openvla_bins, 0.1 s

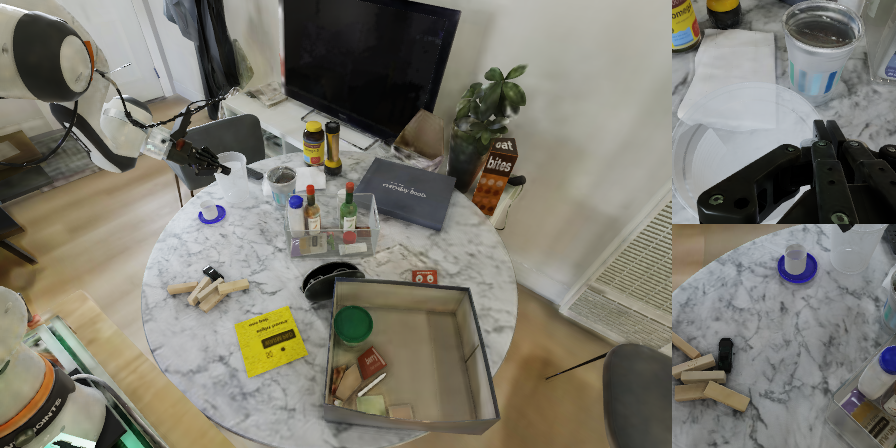R -336 -163 1002, 80 33 50, 15 70 -70, 5. Camera 736, 1 -71 -70

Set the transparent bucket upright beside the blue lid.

128 128 128 128 128 128 88
